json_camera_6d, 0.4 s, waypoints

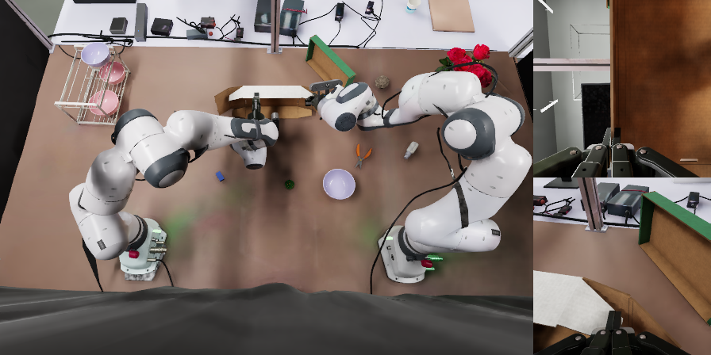R 208 -355 1255, -15 -50 86, 98 -19 7, 0. L -42 -355 1256, 1 -90 44, 1 44 90, 4. Camera 1219, -1 -32 -95
{"right": {"position": [0.208, -0.355, 1.255], "rotation": [-0.126, -0.849, -0.514, 0.980, -0.186, 0.067], "gripper": 0.000}, "left": {"position": [-0.042, -0.355, 1.256], "rotation": [1.000, 0.003, -0.015, 0.012, 0.441, 0.898], "gripper": 0.004}}

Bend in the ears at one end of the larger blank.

{"right": {"position": [0.158, -0.343, 1.286], "rotation": [-0.121, -0.846, -0.519, 0.984, -0.173, 0.053], "gripper": 0.001}, "left": {"position": [-0.045, -0.353, 1.258], "rotation": [1.000, 0.008, -0.015, 0.010, 0.454, 0.891], "gripper": 0.000}}
